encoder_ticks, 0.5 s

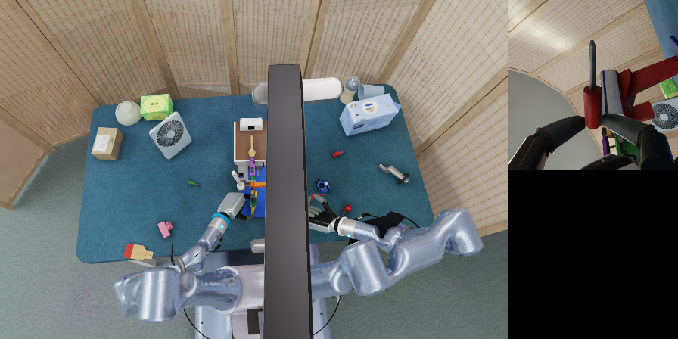R joints 16 -63 7 -107 55 -32 28, 289 -206 145, 93 29 21, 3 54 -84, 14, tips 3 80 129, 5 118 136, -7 87 84, -25 86 81, -44 91 80. L joints -4 -114 -26 -100 -115 -33 230, 278 11 51, -15 -68 -71, 97 -23 1, 34, tips -1 66 136, 1 123 144, 11 83 87, 29 84 82, 48 90 80. Camera -38 22 1253, 37 -2 -93, -8 -100 -1
2234,1326,2133,834,2674,1687,2366,14,3,80,129,5,118,136,-7,87,84,-25,86,81,-44,91,80,2002,753,1755,911,743,1671,4663,34,-1,66,136,1,123,144,11,83,87,29,84,82,48,90,80

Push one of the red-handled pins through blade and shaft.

2279,1341,2116,837,2632,1718,2340,0,3,79,129,5,118,136,-7,87,84,-25,86,81,-44,91,80,2002,753,1755,911,743,1671,4663,0,-1,65,136,1,122,144,11,83,87,29,84,82,48,90,80
